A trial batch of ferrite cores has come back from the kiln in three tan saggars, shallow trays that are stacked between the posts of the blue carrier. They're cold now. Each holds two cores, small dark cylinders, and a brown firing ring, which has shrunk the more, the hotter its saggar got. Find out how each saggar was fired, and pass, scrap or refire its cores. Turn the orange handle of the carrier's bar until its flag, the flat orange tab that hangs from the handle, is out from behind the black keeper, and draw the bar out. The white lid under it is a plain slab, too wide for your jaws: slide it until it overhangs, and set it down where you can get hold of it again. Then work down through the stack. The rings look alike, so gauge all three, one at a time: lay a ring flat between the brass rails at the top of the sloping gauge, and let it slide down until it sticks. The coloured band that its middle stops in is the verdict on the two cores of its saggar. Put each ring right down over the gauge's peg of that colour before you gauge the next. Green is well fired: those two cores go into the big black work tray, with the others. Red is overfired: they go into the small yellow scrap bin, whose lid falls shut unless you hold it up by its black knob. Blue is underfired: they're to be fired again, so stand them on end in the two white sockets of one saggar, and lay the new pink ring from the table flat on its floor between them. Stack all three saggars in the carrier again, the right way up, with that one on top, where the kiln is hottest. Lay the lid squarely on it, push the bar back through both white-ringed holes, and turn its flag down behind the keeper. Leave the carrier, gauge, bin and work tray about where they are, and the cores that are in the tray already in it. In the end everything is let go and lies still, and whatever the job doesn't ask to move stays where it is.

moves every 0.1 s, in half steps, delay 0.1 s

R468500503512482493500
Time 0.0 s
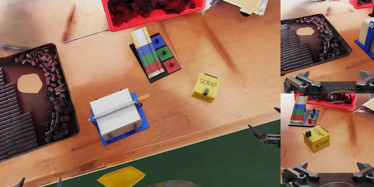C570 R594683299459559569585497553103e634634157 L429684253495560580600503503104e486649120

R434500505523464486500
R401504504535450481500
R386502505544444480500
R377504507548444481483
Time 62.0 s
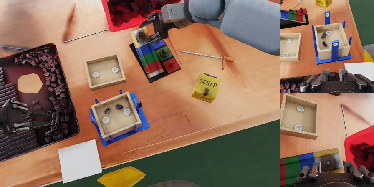C570 R501683374442578523476457587046e612601299 L435669290561577516525501403022e400570198

R555514421
R554520418e583516460
R541518433500496500500e562518467
R528512450
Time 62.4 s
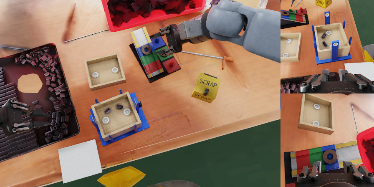C570 R513687360442579522475457587046e625601294 L435669290561577516525501403022e400570198

R507500475
R501500490
hold
hold
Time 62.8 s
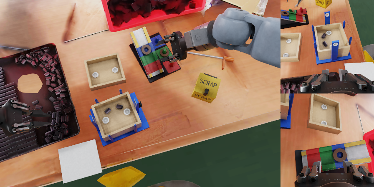C570 R514687357442578522475457587046e627602292 L435669290561577516525501403022e400570198

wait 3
R474504517
R448508534500504500500
R449516537499504502506
R469524534499504502506
R489532528500504500505
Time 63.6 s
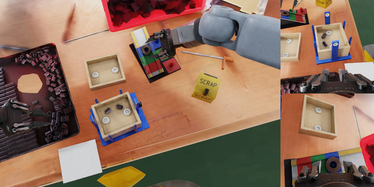C570 R505690363442578523476457587051e620604296 L435669290561577516525501403022e400570198

R494530521
R500518513500500500460
R503508505498500499460
R503502503498502499460
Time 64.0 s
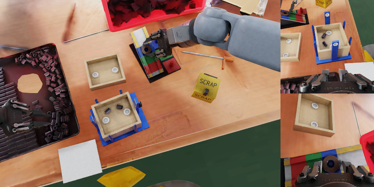C570 R504694365442578523477457587036e617606297 L435669290561577516525501403022e400570198

R502502501500502500465
R502502501500500500465
R502502501500500500465
hold
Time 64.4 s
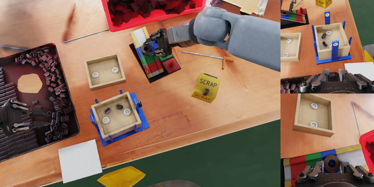C570 R504694365442578523477457587036e618607296 L435669290561577516525501403022e401569198

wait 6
R501490504496518507490 L536504498498496506500
R500480508492536514490 L571506494495494511500
R504450522488532511490 L617506485493496515500
R506424537488520505490 L634510484492494519500
R525420562475524499490 L649512478492496519500
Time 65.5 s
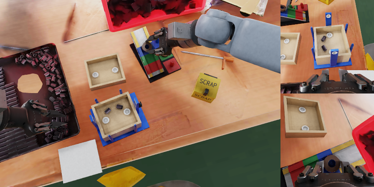C570 R505687368443577529498464593036e618606296 L452671290551584517532500405022e402565199

R545438572460534494490 L646512479492496519500
R550486571461538492490 L627522482492496519500e522480565
R540524562467536492490 L608534482493496517500e525488576
R527564535470532489490 L567558487494496513500
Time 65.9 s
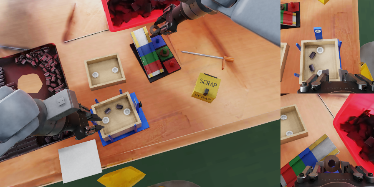C570 R512682378451585519517488598036e611602299 L474674288539591516537500407022e406560208

R518578524475530486490 L536572492494498513500
R509566511486514490490 L516564496495496511500
R506548508497500495490 L514544502498498508500e529490555
R508522509 L507522504e522484532
